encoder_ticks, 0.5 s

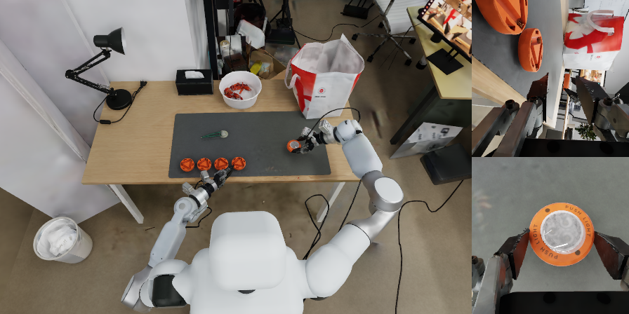R joints 23 40 -69 52 52 -9 -64, 649 -285 59, 24 60 -76, 92 -39 -1, 67. L joints 61 -60 -11 -113 -121 15 -24, 524 28 79, 71 -66 -23, 17 -16 97, 31. Camera -110 22 1262, 51 -1 -86, -4 -100 -1
2313,2506,1261,2642,2644,1944,1320,67,2740,1362,1922,761,675,2215,1769,31

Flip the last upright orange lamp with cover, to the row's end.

2325,2458,1302,2796,2605,1888,1329,57,2724,1297,1963,799,727,2274,1859,49
